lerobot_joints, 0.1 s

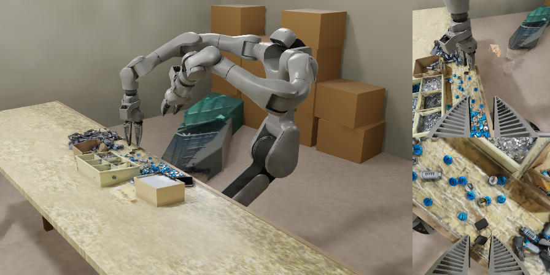R joints 15 -31 -123 -60 48 -52 58, 607 -295 44, 0 0 -100, 83 -55 0, 34. L joints 16 54 50 -113 -44 57 -59, 505 -8 270, 9 -71 -70, -99 -10 -3, 39. Camera 961 1686 797, -32 -88 -34, -94 34 0
{"right_j1.pos": 15.1, "right_j2.pos": -31.3, "right_j3.pos": -122.5, "right_j4.pos": -59.6, "right_j5.pos": 47.8, "right_j6.pos": -51.6, "right_j7.pos": 58.2, "right_grip.pos": 28, "left_j1.pos": 16.1, "left_j2.pos": 53.8, "left_j3.pos": 50.4, "left_j4.pos": -113.0, "left_j5.pos": -44.1, "left_j6.pos": 57.0, "left_j7.pos": -59.1, "left_grip.pos": 32}

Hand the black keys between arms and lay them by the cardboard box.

{"right_j1.pos": 14.9, "right_j2.pos": -31.6, "right_j3.pos": -122.4, "right_j4.pos": -59.9, "right_j5.pos": 47.8, "right_j6.pos": -51.6, "right_j7.pos": 57.7, "right_grip.pos": 30, "left_j1.pos": 16.1, "left_j2.pos": 53.8, "left_j3.pos": 50.4, "left_j4.pos": -113.0, "left_j5.pos": -44.0, "left_j6.pos": 57.0, "left_j7.pos": -59.1, "left_grip.pos": 34}
